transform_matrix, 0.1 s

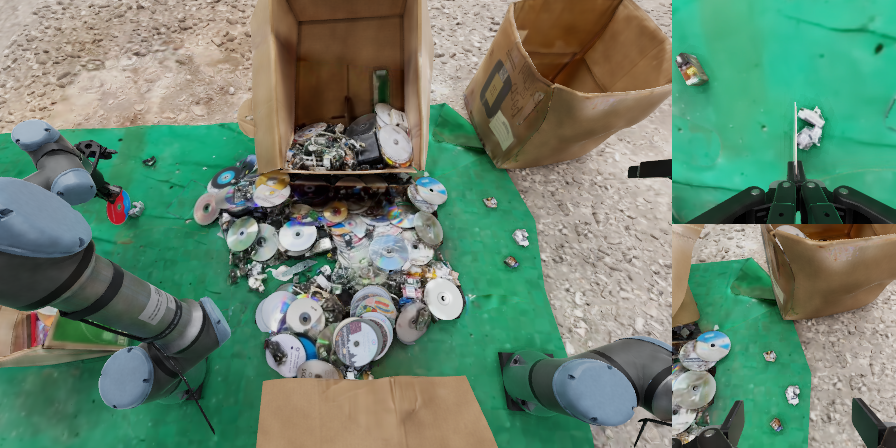R 376 -536 436, 49 1 -87, 0 -100 -1, 88. L 479 762 100, 1 18 -98, -4 -98 -18, 3. Camera 63 31 895, 40 2 -92, 2 -100 -2
right matrix: 0.870 0.001 0.492 0.376 -0.004 -1.000 0.010 -0.536 0.492 -0.010 -0.870 0.436; gripper: 0.088
left matrix: 0.999 -0.037 0.007 0.479 -0.037 -0.983 0.180 0.762 0.000 -0.180 -0.984 0.100; gripper: 0.003

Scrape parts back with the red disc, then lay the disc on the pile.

left matrix: 0.999 -0.036 0.007 0.475 -0.037 -0.983 0.179 0.682 0.000 -0.179 -0.984 0.099; gripper: 0.000
